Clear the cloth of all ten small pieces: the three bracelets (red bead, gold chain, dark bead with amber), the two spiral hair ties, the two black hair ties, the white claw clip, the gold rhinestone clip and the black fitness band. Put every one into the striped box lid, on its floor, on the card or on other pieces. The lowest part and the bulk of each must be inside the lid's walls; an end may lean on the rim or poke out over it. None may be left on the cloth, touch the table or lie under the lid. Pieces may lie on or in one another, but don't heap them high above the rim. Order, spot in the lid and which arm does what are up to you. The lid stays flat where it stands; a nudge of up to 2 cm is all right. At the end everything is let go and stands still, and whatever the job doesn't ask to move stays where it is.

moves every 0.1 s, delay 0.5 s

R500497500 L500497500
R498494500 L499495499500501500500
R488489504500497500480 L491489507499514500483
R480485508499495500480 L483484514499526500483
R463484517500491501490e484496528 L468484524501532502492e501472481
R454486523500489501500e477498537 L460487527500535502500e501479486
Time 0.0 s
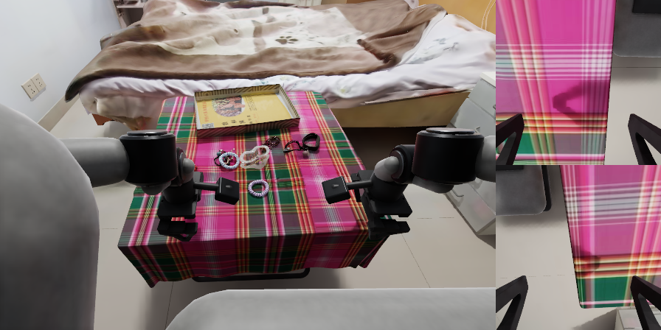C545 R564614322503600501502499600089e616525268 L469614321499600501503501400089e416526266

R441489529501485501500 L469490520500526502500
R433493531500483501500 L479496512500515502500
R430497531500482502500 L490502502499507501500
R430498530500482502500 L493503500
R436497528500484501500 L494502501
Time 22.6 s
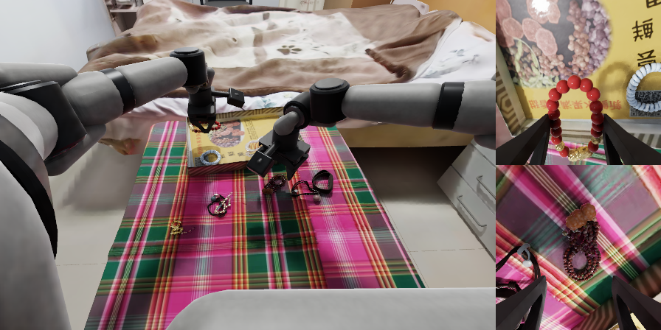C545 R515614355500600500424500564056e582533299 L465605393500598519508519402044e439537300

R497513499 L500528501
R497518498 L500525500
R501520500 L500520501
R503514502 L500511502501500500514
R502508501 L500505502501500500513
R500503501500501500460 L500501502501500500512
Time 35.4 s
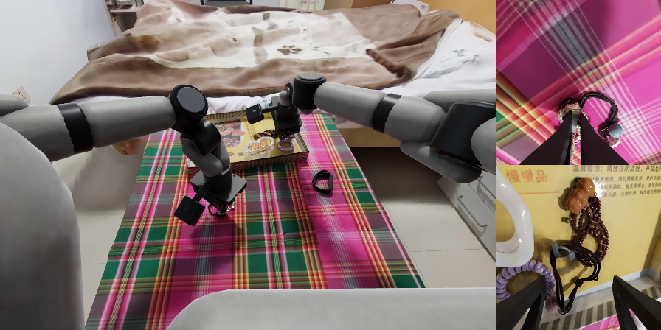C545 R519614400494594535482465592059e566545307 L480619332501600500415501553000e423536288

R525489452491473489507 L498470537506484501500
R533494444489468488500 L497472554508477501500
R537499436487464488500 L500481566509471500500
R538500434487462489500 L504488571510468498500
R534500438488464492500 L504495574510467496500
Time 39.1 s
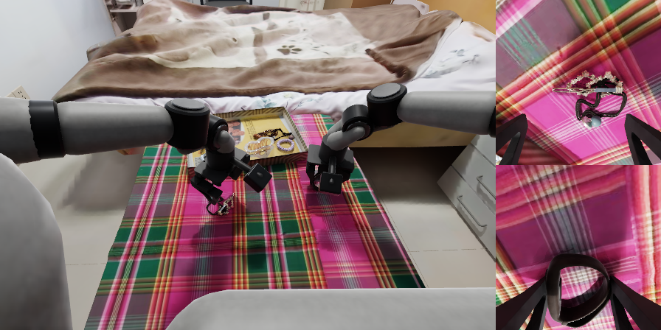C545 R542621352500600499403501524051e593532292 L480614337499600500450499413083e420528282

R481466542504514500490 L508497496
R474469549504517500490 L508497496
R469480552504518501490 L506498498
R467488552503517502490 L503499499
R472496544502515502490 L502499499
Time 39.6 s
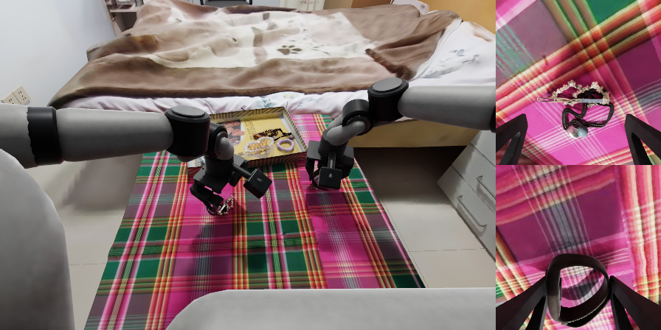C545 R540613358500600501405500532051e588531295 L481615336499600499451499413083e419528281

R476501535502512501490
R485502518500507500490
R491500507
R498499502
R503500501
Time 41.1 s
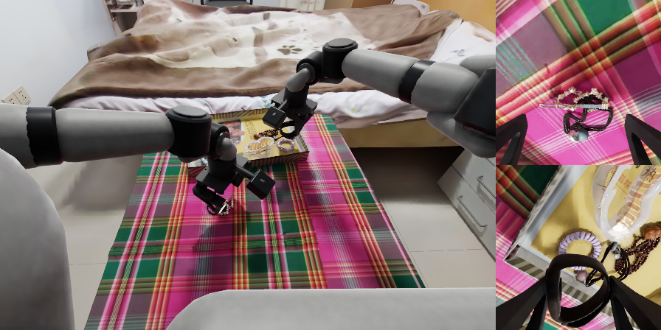C545 R523605388499600508422494563051e567536307 L482614335500600500450500413083e419528281

R499519499 L500515502
R498523500 L499518502
R498521500 L495515504
R497516500 L493511504
R497508501501500501514 L494507504501499502460
R497504501501500501513 L494506504501499502460
R498501501501500501512 L494505504500498502460
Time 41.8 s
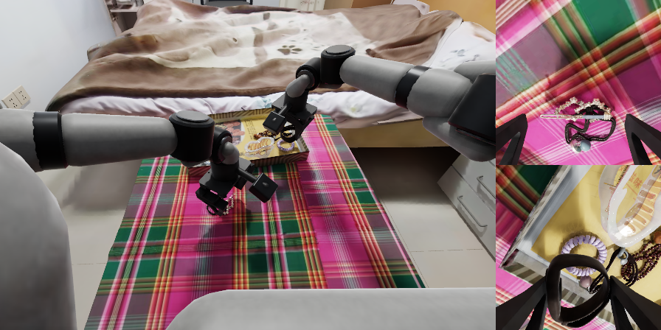C545 R524611388500600508422495563051e567538307 L484617335502600500449501414083e420530282

R498500501 L494504505500498502460
R498495501 L494499504500498502468
R498489501 L493493504500498502485
R502479497 L495482511501499501500
R507470494500499500500 L497472516
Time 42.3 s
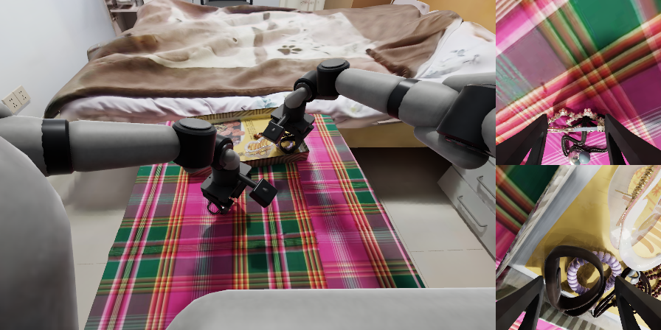C545 R524616387500600507422495563063e566540307 L484619335502600500449501414032e420531283

R522467484499497499500 L500467535504500500500
R534469474498495499500 L501469547506500500500
R544478466497493499527 L500480561507499500500
R550486463496493498527 L503488566507500500500
R546495464496494498515 L504496571507500500500
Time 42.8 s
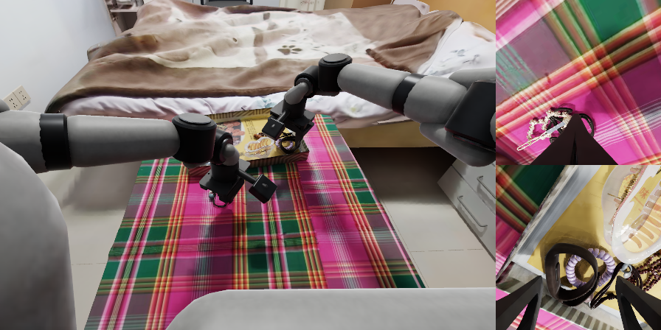C545 R524609386499600507422494562063e570537305 L484614338501600501450501413000e421530284

R539498467497495499500 L506502569506500500500
R524500478498497500500 L506505562505499500500
R512499488499498501500 L507504555505500500500
R502498495 L507504541503500500500
R496499497 L505504529502500499500
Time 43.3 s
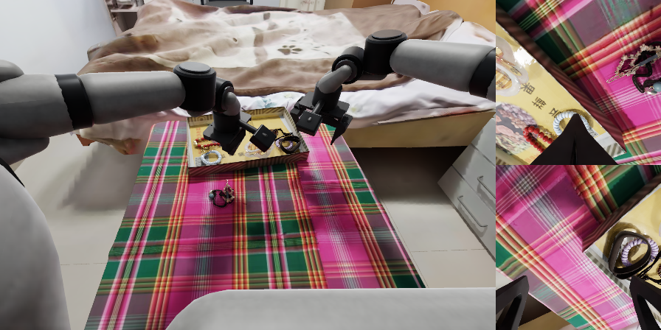C545 R543599370501600502415499552089e586527297 L485602369502599515450514415000e428531292

R496500498 L503504515
R496500498 L500503506
R496500498 L498503501
R495500498 L496503501
R497500499 L496502501
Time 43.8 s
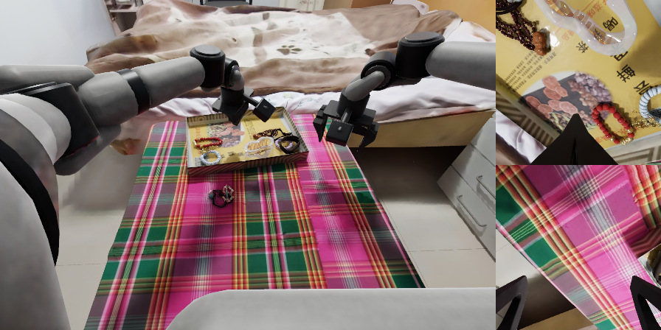C545 R551599365502600499413502549089e593524291 L487603394502597524450522416000e441537302

L496502501
L497502501
L498501501
hold
hold
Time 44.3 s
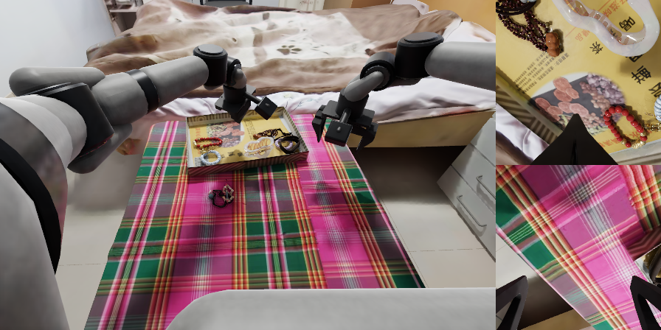C545 R550599364501600499413501549089e593524291 L487603395503597524450522416000e444538303

hold
hold
hold
L499504492499504502540
L499508484498508503540
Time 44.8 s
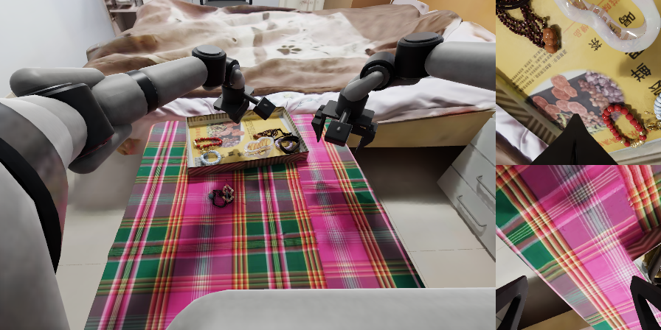C545 R550599364500600499413501549089e593524291 L487603395503597524450522416000e443538302

L497510465496518505532
L501507450495527505512
L499503436493534506500
L495496432493537506500
L494496430493537505500
L495501430493536503500
L496510439494532502500
L497515449495527502500
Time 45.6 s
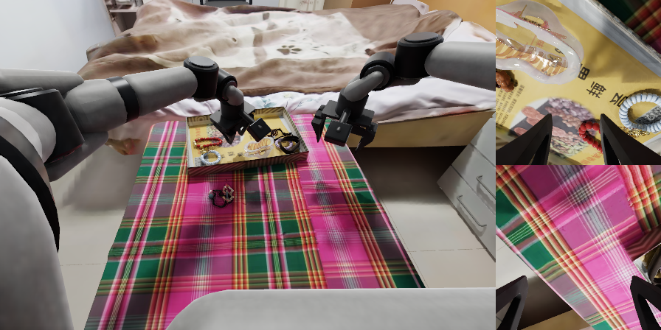C545 R550599364500600499413501549089e593524291 L485609376501599514422510438041e435536297

L501511466496517501500
L504507477497510499500
L504503489499505499500
L504500493
L505499494
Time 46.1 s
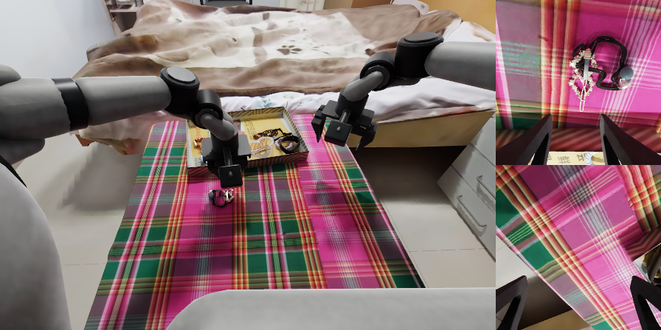C545 R550599364500600499413501549089e593524291 L482612347499600503400500491041e425530289

L505499494
L505499494
L505499494
L503500496
L501500497
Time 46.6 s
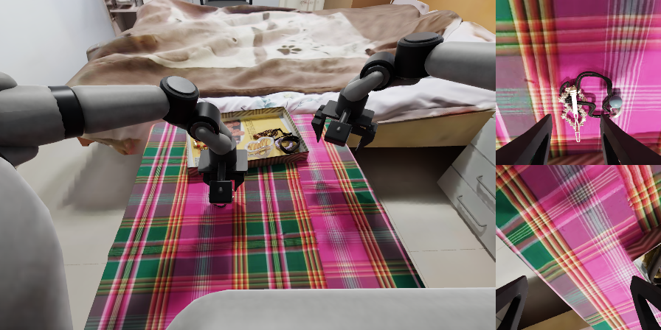C545 R550599364500600499413501549089e593524291 L482614342499600501400499498041e424530288

L501500498
hold
hold
hold
L500500501500493500505
L500500501500487500505
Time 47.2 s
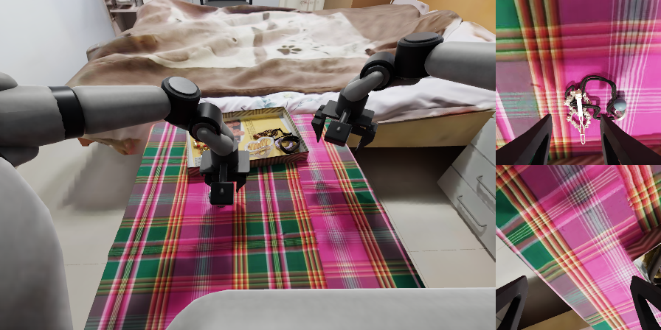C545 R550599364500600499413501549089e593524291 L483614341500600501400500500041e424530288

L498499502500475500500
L498499503500466500500
L497499503500462501500
L497499503500463501500
L498505502500473500500
L499511501499481500500
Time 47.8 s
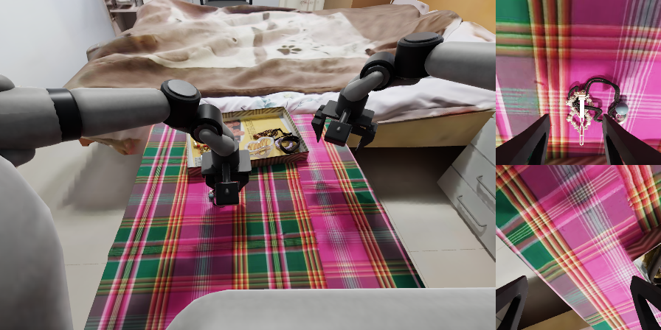C545 R550599364500600499413501549089e593524291 L484614341501600501402501480045e423530287

L500517498499491500500
L503517498
L503512501
L500507503
L498504505500499500480
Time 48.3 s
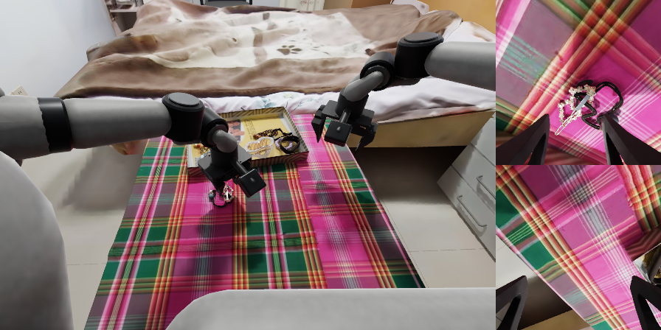C545 R550599364500600499413501549089e593524291 L481616343499600501428500431045e421530284

L497504505500499500480
L496503505500498501490
L495503505
L495502505
L495501505
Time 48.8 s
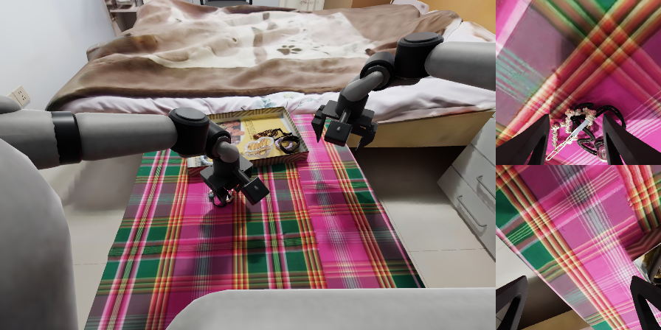C545 R550599364500600499413501549089e593524291 L484620341500600500428501431035e422532285

L495495503
L495490501
L496485500
L497481500
L503483498
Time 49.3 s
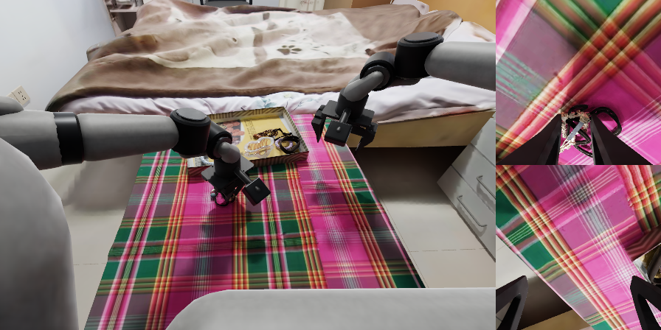C545 R550599364500600499413501549089e593524291 L484621342501600500428500431025e422532285

L505486498
L503491498
L503494498
L504495498
L504495498
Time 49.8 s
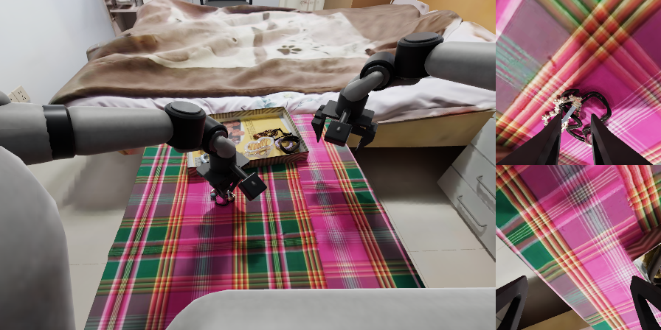C545 R550599364500600499413501549089e593524291 L482617342499600500429499429025e421530284

L504495498
L504495498
L503496500
L501498500
hold
hold
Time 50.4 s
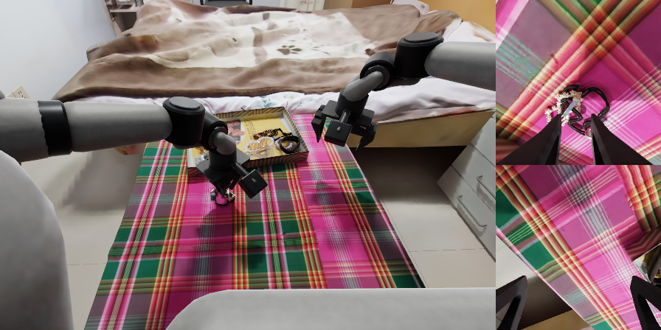C545 R550599364500600499413501549089e593524291 L482615341499600500429499430025e421529284

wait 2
L500500503500506500506
L499500507500511500506
L496501516501520500500
L491504524501526501500
L492504525500528501500
L495506522499529501500
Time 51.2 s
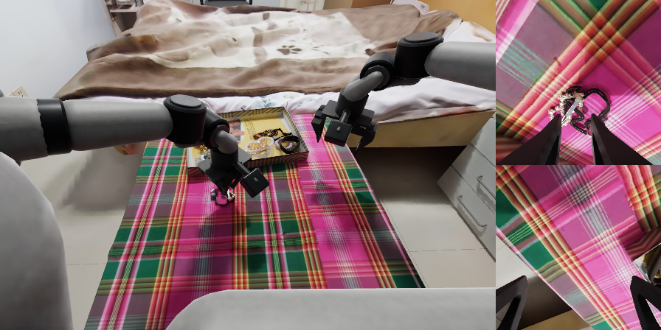C545 R550599364500600499413501549089e593524291 L483614341500600499427500432027e421529285

L496512517499522500500
L498517513499514500500
L499522506499506500500
L499523502
L498519501
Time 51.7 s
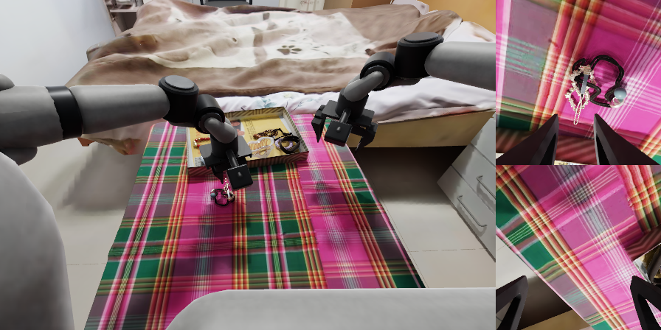C545 R550599364500600499413501549089e593524291 L482612350500600501404500474030e425531289

L496516501
L496512502
L496509502
L495507502
L495506502
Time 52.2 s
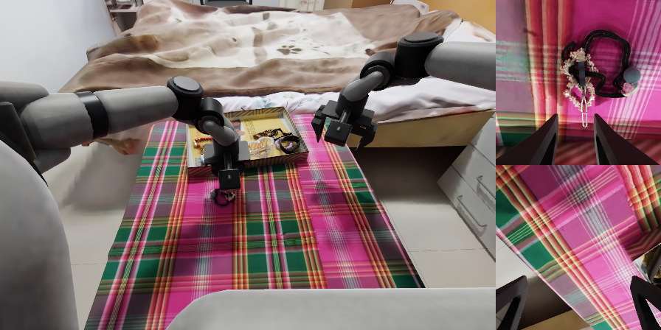C545 R550599364500600499413501549089e593524291 L483619353500600501401500488030e429536293

L495506502
L495506502
L496506502
L497504500
L497504500
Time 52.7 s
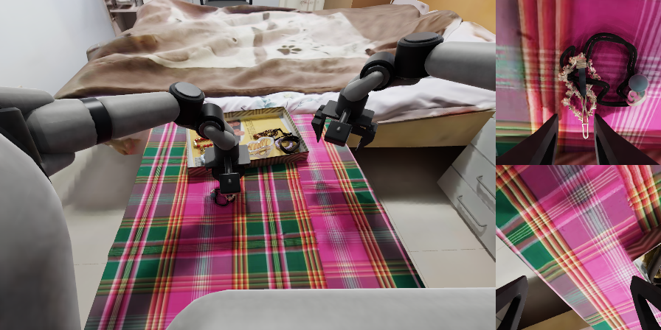C545 R550599364500600499413501549089e593524291 L482621353500600501401500487030e429538293

L497504501
L497503501
L497503501
L497503501
L497503501
L497503501
L497503501
L497504501
L496500501
L495497501
L495496501500499500470
L496496500500499500470
L497496500500499500484
L499496501500500500495
L500497501500500500495
L500497500500500500495
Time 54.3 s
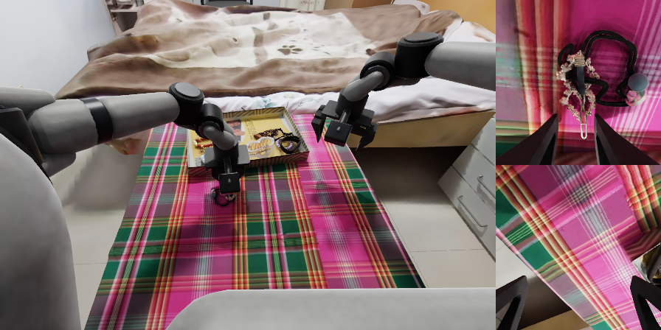C545 R550599364500600499413501549089e593524291 L482621353501600500401501487016e429538293

L499494500
L500491500
L499486500
L499483499
L500484499
L503487498
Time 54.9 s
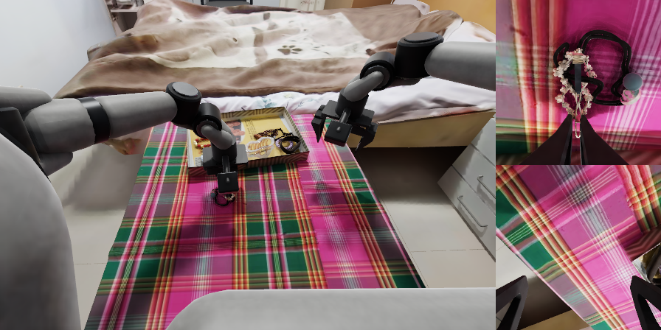C545 R550599364500600499413501549089e593524291 L482620353501600500401501486006e429537293

L505492497
L505494497
L505496497
L505496497
L504496497
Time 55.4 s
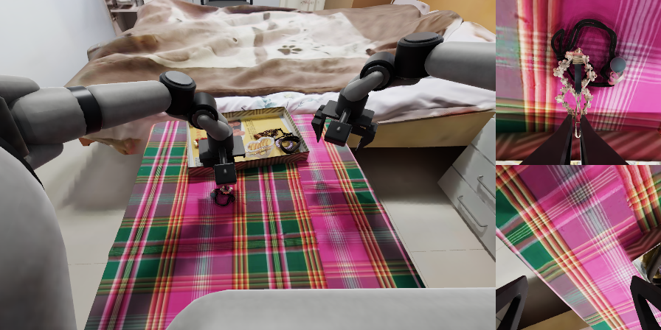C545 R550599364500600499413501549089e593524291 L480615354501600500401500483006e428534292

L504496497
L503497498
L502498499
hold
hold
hold
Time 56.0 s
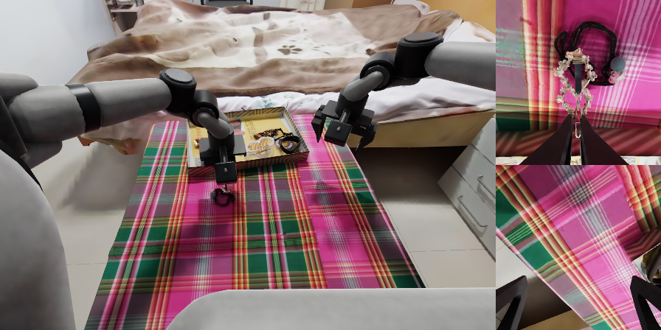C545 R550599364500600499413501549089e593524291 L481614354501600500401501485006e428534292

L500494500
L500488500
L500481502500499500495
L500477504501498501495
L499483516502488500495
L500492527503478500495
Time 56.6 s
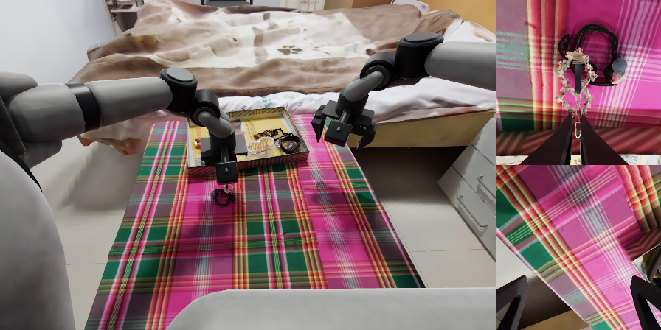C545 R550599364500600499413501549089e593524291 L481613353501600500401501485006e428532292

L498500541503467499495
L498503550503459499495
L496503557504454498495
L498507556504453496495
L500507552503457495495
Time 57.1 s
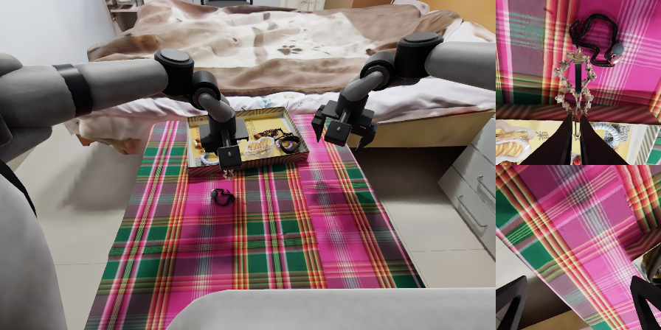C545 R550599364500600499413501549089e593524291 L482604358501600503404501470006e429530293

L500507546502461495495
L501507534501471497495
L500508523501480498495
L499508510500489499495
L496508503499495500495
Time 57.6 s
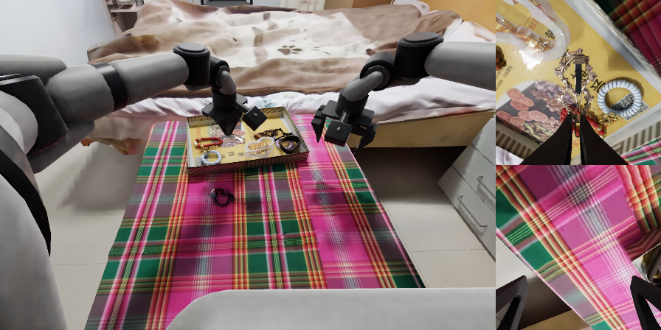C545 R550599364500600499413501549089e593524291 L481603386501599512453511413006e438534300

L494515501
L493522501
L494532500
L495537500
L495534499
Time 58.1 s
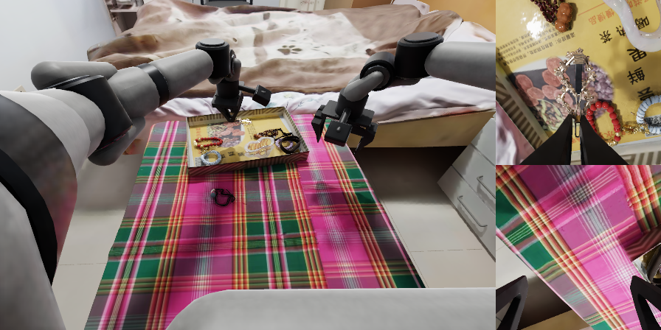C545 R550599364500600499413501549089e593524291 L483603397502599514481515403006e449538305

L495528499
L495518500500499501519
L495512500500498501519
L495508500500498501515
L495507500
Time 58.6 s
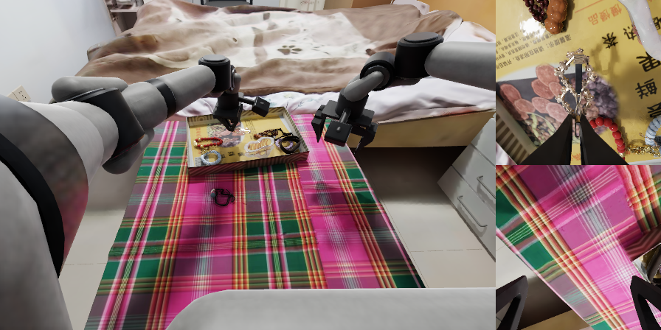C545 R550599364500600499413501549089e593524291 L482614397502599514482514403006e451542306

L494502500
L494497499500499501500
L494487489499506502500
L494478480499514503500
L494476466498525504540
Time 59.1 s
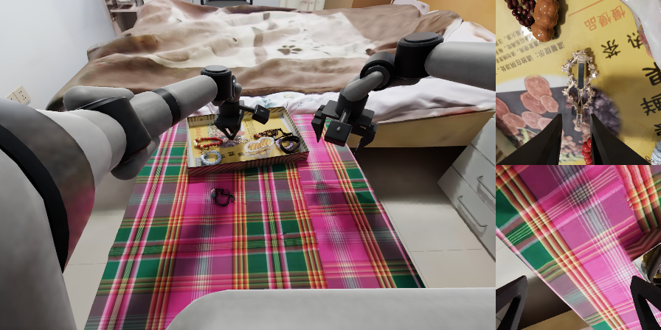C545 R550599364500600499413501549089e593524291 L483617397502599514482514403024e451544306

L491481455497532505540
L488492443496539506534
L487499438496543506515
L488503437496544504506
L490504440497543503500
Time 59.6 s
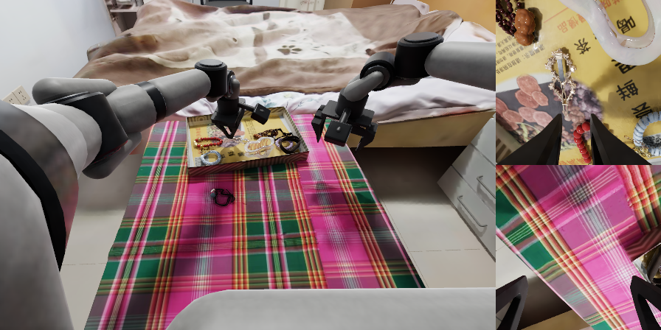C545 R550599364500600499413501549089e593524291 L483610389503599513462513408038e443539302

L492510448497538502500
L495517454497533501500
L496518468498522500500
L498517477498514500500
L499511489498506500500
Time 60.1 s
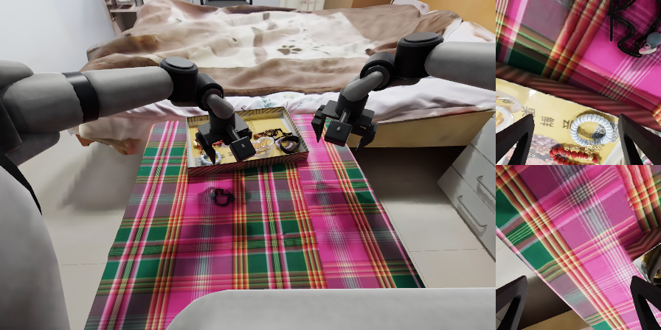C545 R550599364500600499413501549089e593524291 L480608357500600504408502462071e427531291

L501506494
L501503498
L500503499
L501503499
L500503499
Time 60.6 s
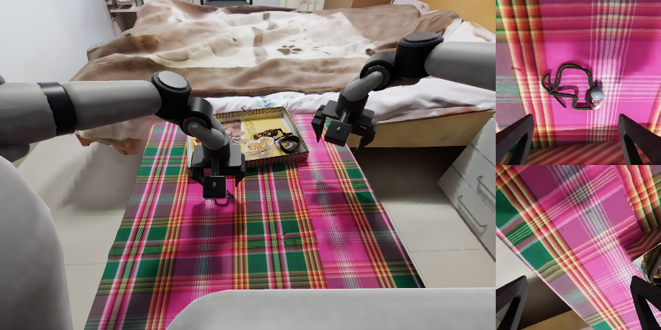C545 R550599364500600499413501549089e593524291 L478614343499600501400499498071e423529287

L500502499
L500502499
hold
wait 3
L500506500
L500512500501499500500
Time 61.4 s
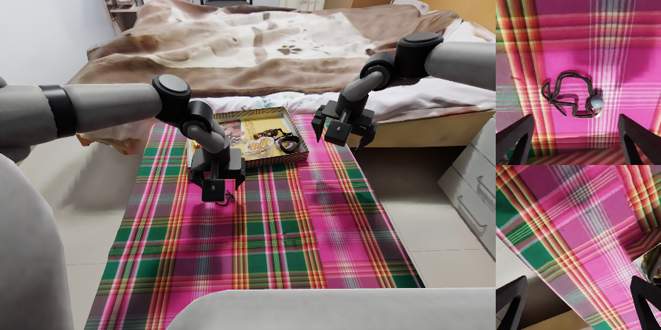C545 R550599364500600499413501549089e593524291 L479614343500600500400500499071e423530287

L499516500
L499517500500497500500
L500512501
L498507502
L495504503501499501460
L495502504501499501460
L495502503500499501460
L495501503500499501460
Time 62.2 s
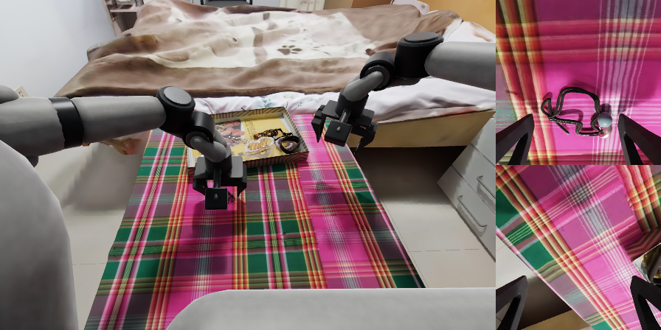C545 R550599364500600499413501549089e593524291 L480621341501600500400501497071e423533287

L495496503500498501460
L496490503500499501460
L494480510502496501490
L491470519504493502490
L487466535507486501490
